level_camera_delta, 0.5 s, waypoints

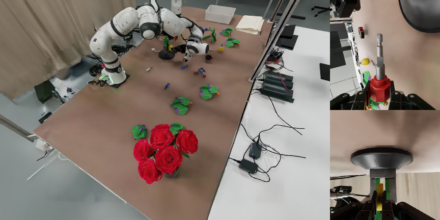R 49 774 1274, -73 33 60, -63 0 -78, 12. L 82 768 1454, 85 46 -26, -38 88 30, 33. Camera 866, -2 80 60, 100 3 0

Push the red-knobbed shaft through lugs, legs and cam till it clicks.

R500500500500500500488 L490502471493509496467
